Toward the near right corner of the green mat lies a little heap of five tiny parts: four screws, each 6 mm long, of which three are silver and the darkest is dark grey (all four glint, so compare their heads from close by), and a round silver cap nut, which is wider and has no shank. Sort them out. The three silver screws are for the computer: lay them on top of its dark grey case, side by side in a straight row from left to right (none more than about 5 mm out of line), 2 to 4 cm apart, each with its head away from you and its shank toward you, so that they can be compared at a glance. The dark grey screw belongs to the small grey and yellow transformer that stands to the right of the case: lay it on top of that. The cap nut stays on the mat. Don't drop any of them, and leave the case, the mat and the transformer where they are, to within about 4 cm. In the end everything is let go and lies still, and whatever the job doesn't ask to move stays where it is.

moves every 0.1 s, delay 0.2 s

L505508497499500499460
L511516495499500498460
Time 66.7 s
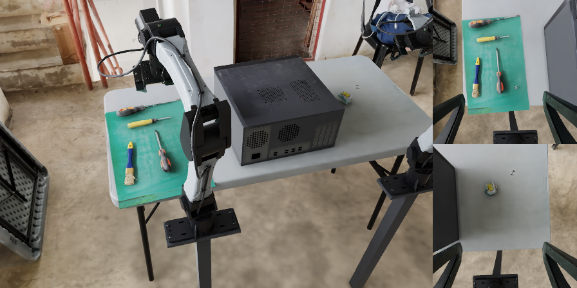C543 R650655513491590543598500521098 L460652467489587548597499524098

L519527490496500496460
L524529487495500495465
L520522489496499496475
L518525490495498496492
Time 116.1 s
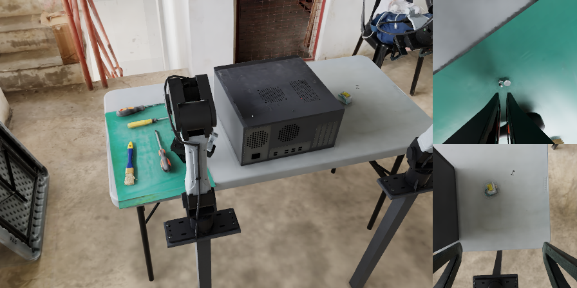C543 R650655513491590543598500521098 L472724463500600498479498402011

L497500502
L498499501
L498499501
L497499500
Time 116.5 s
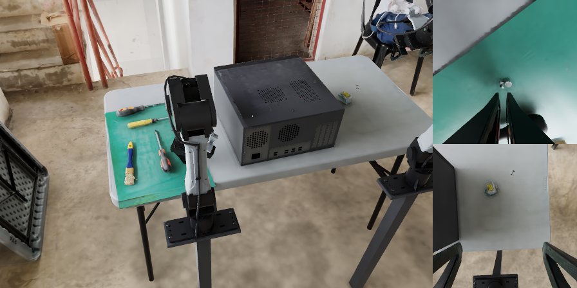C543 R650655513491590543598500521098 L472724463500600499478499402011

L498499500
L498499500
hold
L498499500
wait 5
L498502501
L497505502
L497507502
L500508500
L503509499
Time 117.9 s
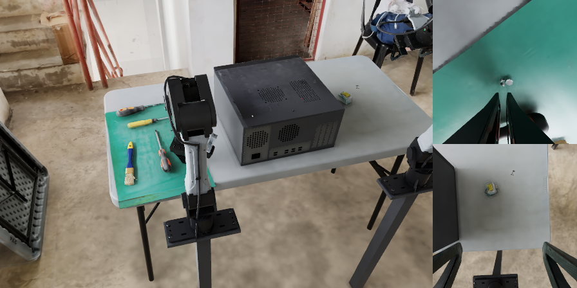C543 R650655513491590543598500521098 L472724464500600500478500402011

L504508498
L505507499
L505506499
L505506499
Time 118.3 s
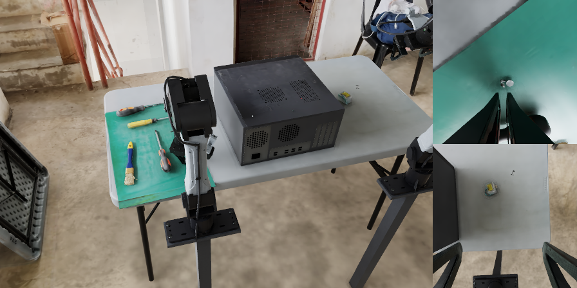C543 R650655513491590543598500521098 L471726464499600501478500402011

L505505499
L504505498
L504505498
L504505498
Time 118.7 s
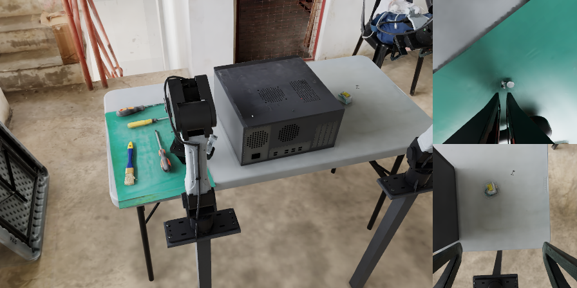C543 R650655513491590543598500521098 L472726464499600501478501403011

L503504499
L502503499
hold
hold
hold
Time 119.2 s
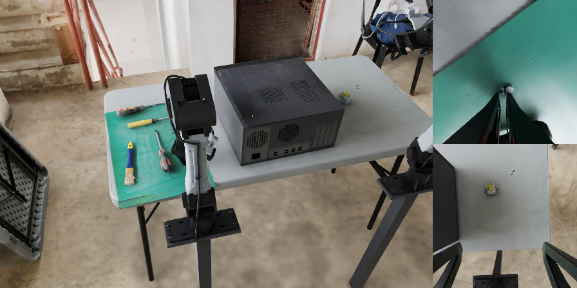C543 R650655513491590543598500521098 L473727464500600499478499402011

hold
hold
L501500500
hold
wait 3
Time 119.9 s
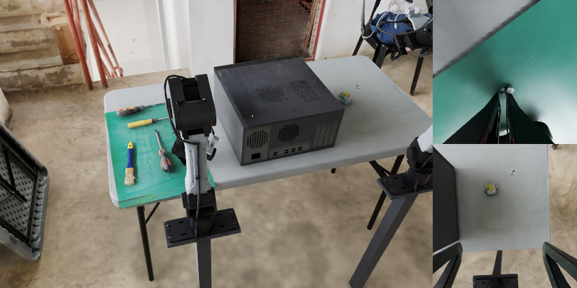C543 R650655513491590543598500521098 L473727464500600499478499402011

hold
hold
L501500499
hold
L502500499
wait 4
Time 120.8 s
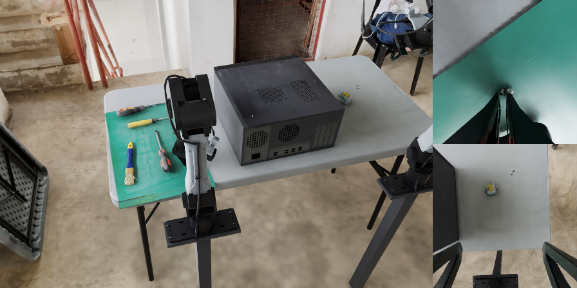C543 R650655513491590543598500521098 L473727463499600499478499402011

hold
L501499500500500499495
L501499500500500499495
L501499501500500499495
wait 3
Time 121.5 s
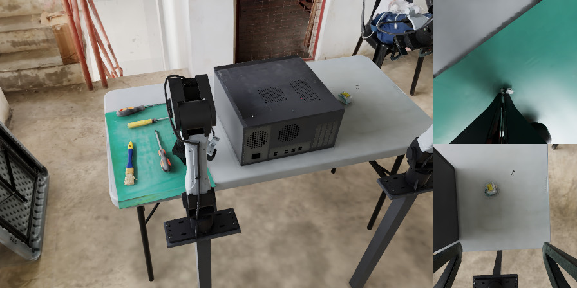C543 R650655513491590543598500521098 L473727463499600499478499402005

L500493503500500500507
L498487505
L498477505
L498469504
L499475501
L499483498
L499491497
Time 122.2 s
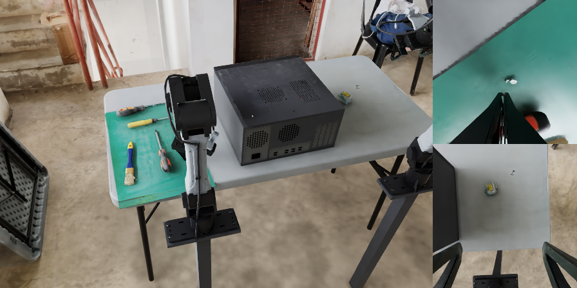C543 R650655513491590543598500521098 L473722465500600499478499402005

L499494498
L499494500
L498494501
L498494502
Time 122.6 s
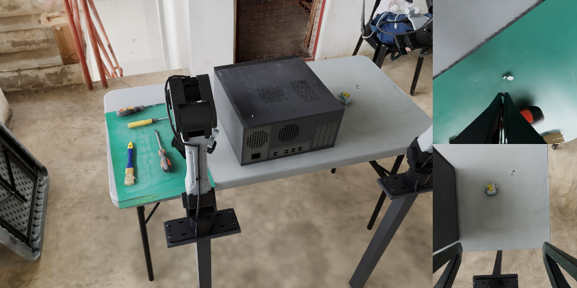C543 R650655513491590543598500521098 L473720464500600497478497402005

L498495503
L499497502
hold
hold
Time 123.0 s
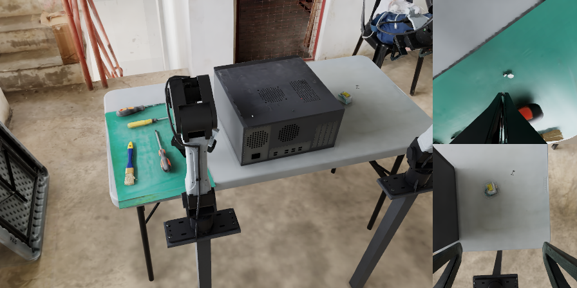C543 R650655513491590543598500521098 L473719465500600498478498402005

hold
L502491501500494500500
L504482501500489500500
L506470502500481500500
L509464500500477500500
L512462497498474499500
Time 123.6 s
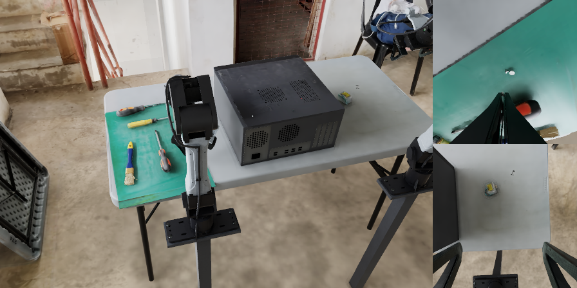C543 R650655513491590543598500521098 L473715465499600499484499401005

L513463494497472499500
L515464494496471498500
L517465494496470498500
L519466495496470498500
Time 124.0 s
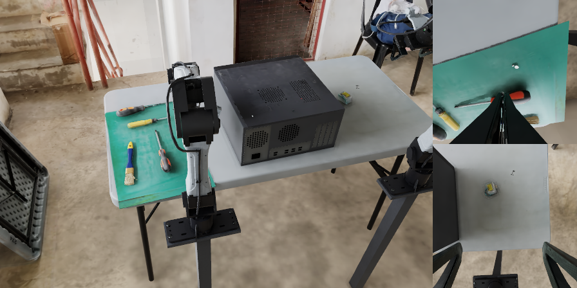C543 R650655513491590543598500521098 L476702468499600502506502400005

L521467495496470499500
L525470496496469499500
L527473497496469499500
L529478498496468499500
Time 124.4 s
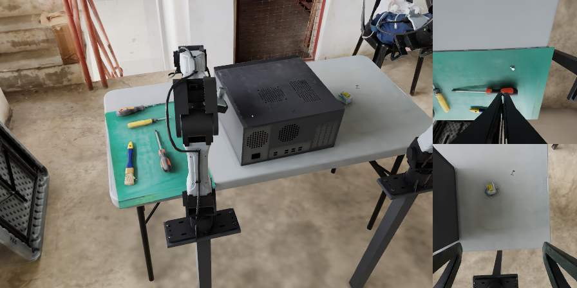C543 R650655513491590543598500521098 L482690468499600502532503405005

L531482500495468499500
L533489502495468498500
L535492505497468498500
L537497506498467498500
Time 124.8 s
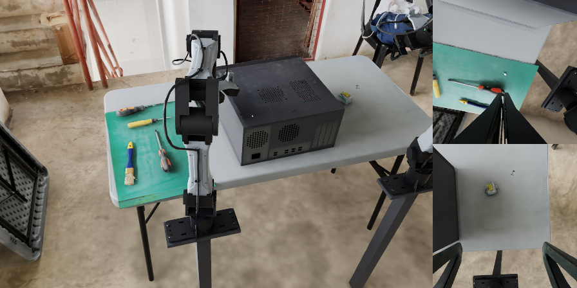C543 R650655513491590543598500521098 L491679469500600503555503417005

L539499508499467498500
L539503510499467498500
L540505511499467498500
L540507512499467498500
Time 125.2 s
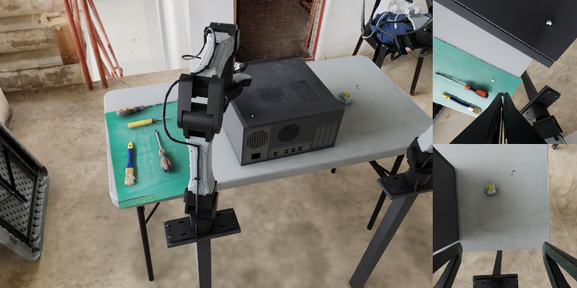C543 R650655513491590543598500521098 L504676470501600503575502434005

L540507513499467498500
L540507513500467498500
L539507513500468498500
L528507511500475499500
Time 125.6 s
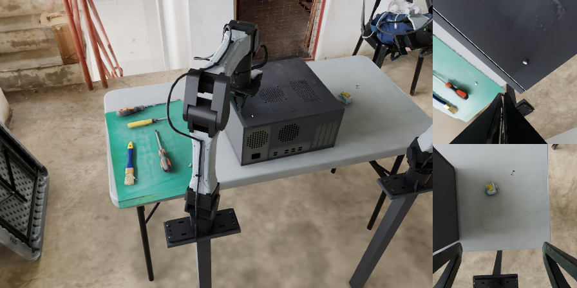C543 R650655513491590543598500521098 L516676472502600504590500457005

L525510511499477499500
L522512511499479500500
L523513511498481500500
L518512509499486500500
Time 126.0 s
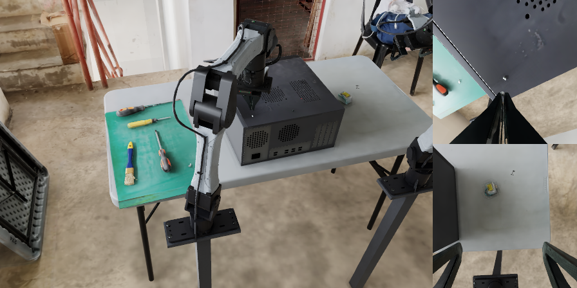C543 R650655513491590543598500521098 L525676473503600504598498479005

L513514508498487501500
L509515508498489502500
L509517508497490502500
L508518508497492503500
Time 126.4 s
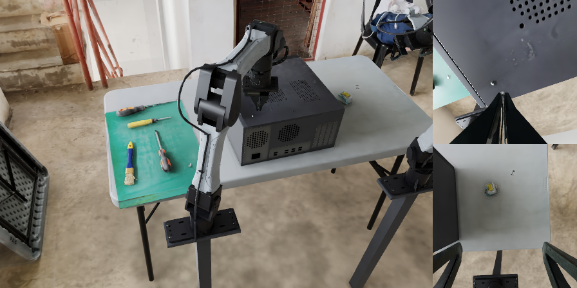C543 R650655513491590543598500521098 L530677474503600503600498492005

L507517507498494502500
L506517507499496502500
L505515507499497502500
L505516507499498502500
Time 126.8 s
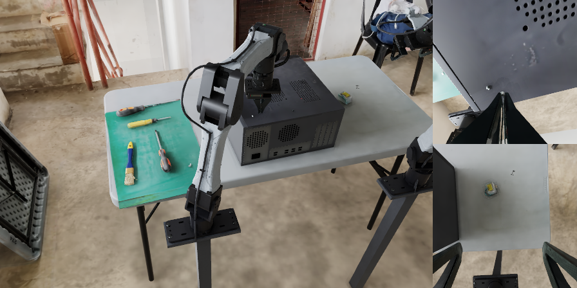C543 R650655513491590543598500521098 L531680474501600500600499499005

L505517506498499503500
L504517506498499503500
L504516506
L503514506
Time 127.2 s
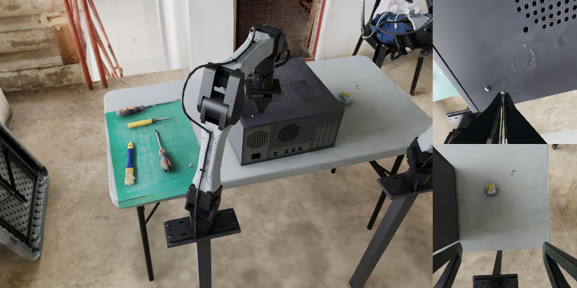C543 R650655513491590543598500521098 L531681474501600500600499500005

L503513505
L503513505
L503513505
L503512505
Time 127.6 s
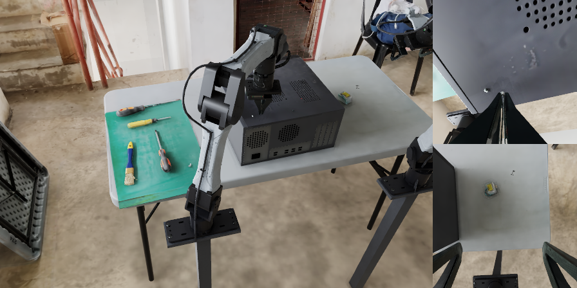C543 R650655513491590543598500521098 L532681475501600499600499501005

L502508504
L500503503
L499500501
hold
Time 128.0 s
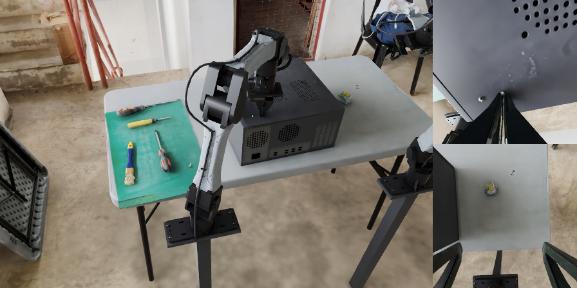C543 R650655513491590543598500521098 L533685476500600498600500501005

hold
hold
hold
L499499500501500500514
L500499499501500500510
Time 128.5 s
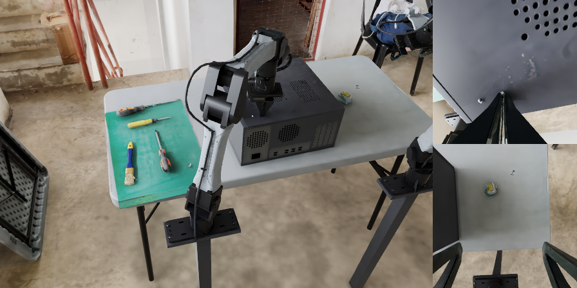C543 R650655513491590543598500521098 L533685476499600498600501501005

hold
hold
hold
hold
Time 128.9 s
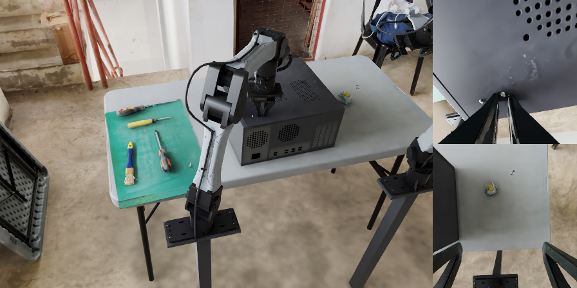C543 R650655513491590543598500521098 L532685476498600498600502501015

hold
L501496500
L501494501501500498500
L501489502502500498500
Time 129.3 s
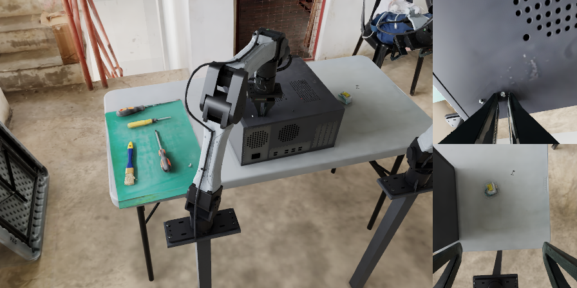C543 R650655513491590543598500521098 L532685476499600499600501501015

L502484502503500497500
L502484502503500497500
L501486500502500498500
L500489499
L499490498
L500491499
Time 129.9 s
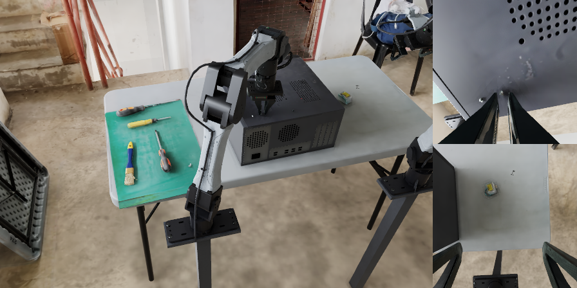C543 R650655513491590543598500521098 L533683477500600501600500501015

L500491499
L500492499
L500495499
L499498499
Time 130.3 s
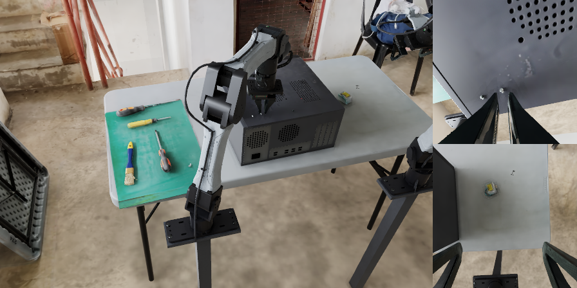C543 R650655513491590543598500521098 L533682477500600501600500501015

hold
hold
hold
L494494499503501498508
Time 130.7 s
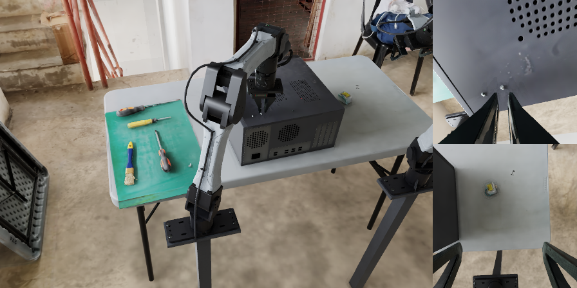C543 R650655513491590543598500521098 L533681476500600501600500501015

L488488498505501497508
L474490495503502498505
L463495496501502500500
L467504498499503502500
L466508497497504503495
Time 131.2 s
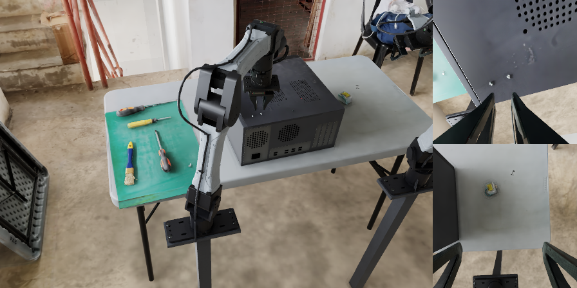C543 R650655513491590543598500521098 L529676474503600505600496502023

L464509494497505503495
L458507493497505503494
L454507492498505502494
L455508492498507502495
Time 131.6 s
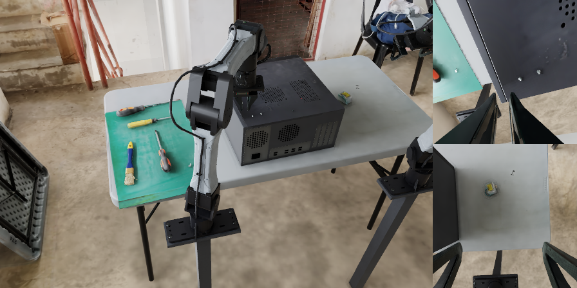C543 R650655513491590543598500521098 L517676473502600504600498502018

L456511491497507502500
L459518493497508502500
L461524494498508502500
L462528496499508501500
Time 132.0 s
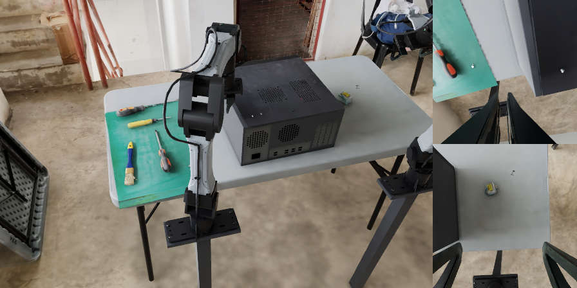C543 R650655513491590543598500521098 L502677469501600502600499501013

L466532499500508501500
L470536502502507501500
L473540503502508501500
L476543505502507501500
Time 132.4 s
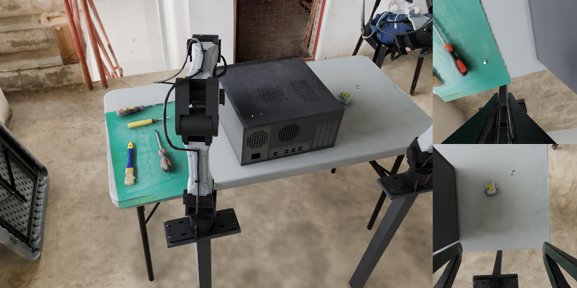C543 R650655513491590543598500521098 L490685465501600498600499499013

L479544508503507501500
L481546508503506501500
L483546508504506501500
L485544509504505501500
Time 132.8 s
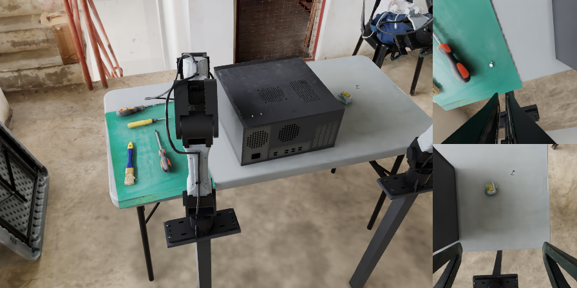C543 R650655513491590543598500521098 L483697463501600496600499495013

L488540509503505501500
L490533510503504501500
L491530508501504501500
L492529505500503501500
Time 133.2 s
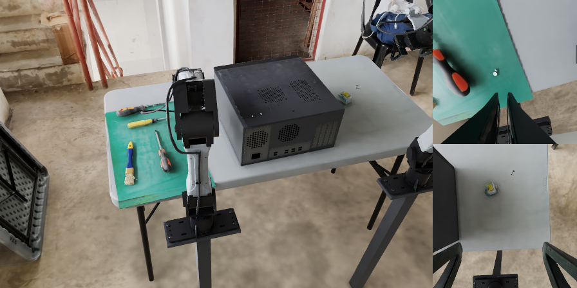C543 R650655513491590543598500521098 L480708463501600499600499492013

L493527503499503501500
L493525501
L494522501
L494521500
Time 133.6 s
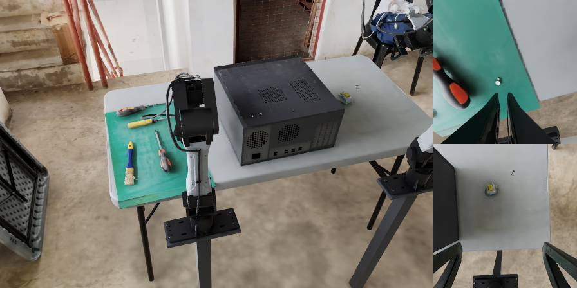C543 R650655513491590543598500521098 L478714465501600500600499490013

L494521499
L494522498
L495520498497501500500
L496517498497502500500
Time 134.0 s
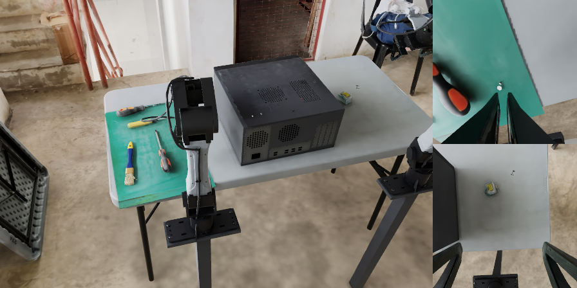C543 R650655513491590543598500521098 L477717465500600501599500490013

L496514498
L497513497
L497513497
L497512496
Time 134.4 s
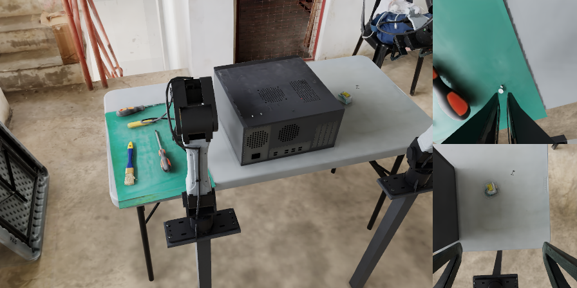C543 R650655513491590543598500521098 L477718465500600501599500489013

L498510496
L498506498
L499502500
hold
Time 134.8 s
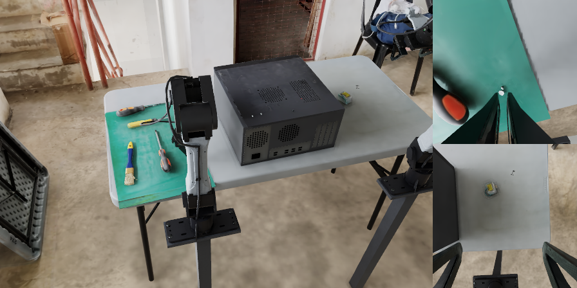C543 R650655513491590543598500521098 L476721465501600499599499488013

hold
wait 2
L500505499500496500500
L499509499500494500500
L499510499500492500500
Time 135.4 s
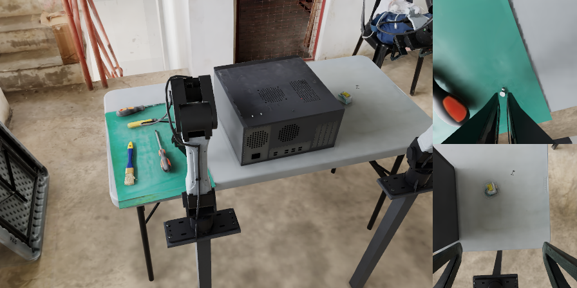C543 R650655513491590543598500521098 L476721465500600499599500488013

L499509500500491500500
L499508502501491501500
L499507502501492501500
L499507502501492500500
